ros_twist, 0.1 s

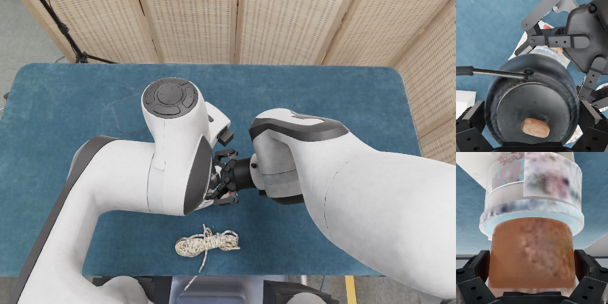R 330 52 132, -7 84 -54, -100 -8 0, 75. L 329 70 222, 1 0 -100, -61 -79 -1, 81. Camera 147 -14 850, 35 2 -94, 9 -100 1

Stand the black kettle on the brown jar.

right_twist: {linear: {x: 0.000, y: 0.000, z: 0.000}, angular: {x: 0.00, y: 0.00, z: 0.00}}
right_gripper: {position: 0.035}
left_twist: {linear: {x: 0.000, y: 0.000, z: 0.000}, angular: {x: 0.00, y: 0.00, z: 0.00}}
left_gripper: {position: 0.041}
